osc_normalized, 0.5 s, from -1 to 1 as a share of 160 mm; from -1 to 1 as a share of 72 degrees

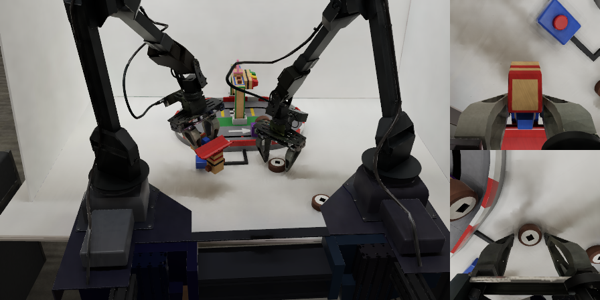R 262 -98 27, 0 -1 -100, -71 -71 0, 66. L 191 106 128, -9 -18 -98, 61 -79 8, 31. Camera -723 124 713, 84 -6 -55, -7 -100 0

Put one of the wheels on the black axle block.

[-0.006, 0.006, -0.029, 0.000, -0.001, 0.006, -0.88, 0.000, 0.000, 0.000, 0.000, 0.000, 0.000, 1.00]
